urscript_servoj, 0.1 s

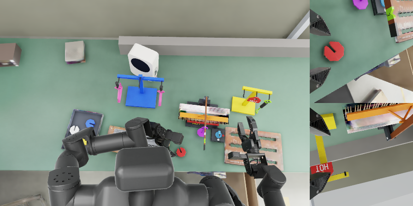R joints 47 -48 -18 -93 30 -20 -27, 386 -487 149, 99 9 -8, 10 -23 97, 72. L joints -42 19 -78 -112 -3 54 -55, 255 -152 54, -20 -54 -82, -93 36 -1, 64. Camera 0 -30 1278, 38 -1 -92, 1 -100 1
servoj([0.8119, -0.8336, -0.3108, -1.6284, 0.5170, -0.3512, -0.4734]) # right
rq_move(84) # right
servoj([-0.7289, 0.3251, -1.3534, -1.9570, -0.0586, 0.9496, -0.9557]) # left
rq_move(103) # left

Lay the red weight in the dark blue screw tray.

servoj([0.6846, -0.9023, -0.2850, -1.5210, 0.5938, -0.3140, -0.5118]) # right
rq_move(83) # right
servoj([-0.7528, 0.2907, -1.3841, -1.9097, -0.0639, 0.9294, -0.9746]) # left
rq_move(104) # left
